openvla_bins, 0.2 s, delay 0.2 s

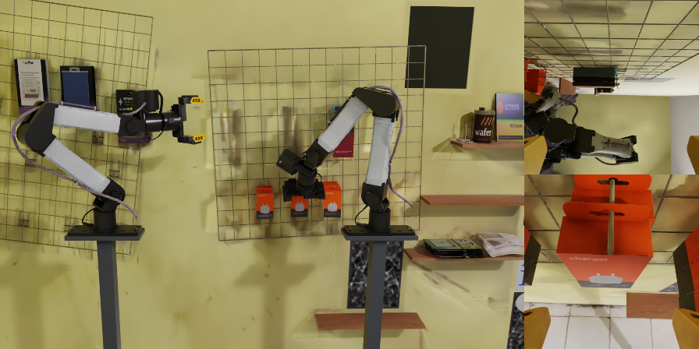R 137 81 1657, -2 49 87, 100 -5 5, 81. L -191 -175 1539, 84 -13 53, -4 -98 -18, 93. Camera 667, 1 -98 -21

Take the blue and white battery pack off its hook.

115 115 118 119 116 152 205 108 124 131 134 108 147 255
